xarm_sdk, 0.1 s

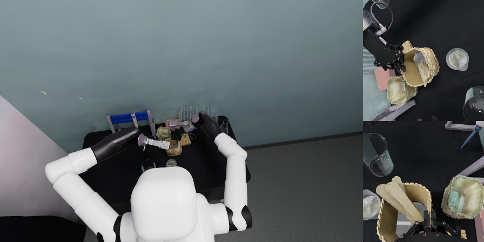R 562 -6 169, 1 70 -72, 99 7 8, 3. L 473 113 256, 37 -26 -89, -86 27 -44, 18. Camera -111 -24 1213, 62 -4 -79, -8 -100 -1
right.set_servo_cartesian([561.7, -6.0, 168.9, 173.3, -43.7, 98.9])
right.set_gripper_position(41)
left.set_servo_cartesian([473.2, 112.5, 255.8, -153.7, -7.2, -110.8])
left.set_gripper_position(223)

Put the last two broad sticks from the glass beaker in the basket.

right.set_servo_cartesian([562.8, -6.1, 168.1, 173.2, -43.5, 98.6])
right.set_gripper_position(0)
left.set_servo_cartesian([460.8, 145.2, 260.3, -152.7, -10.6, -107.4])
left.set_gripper_position(226)
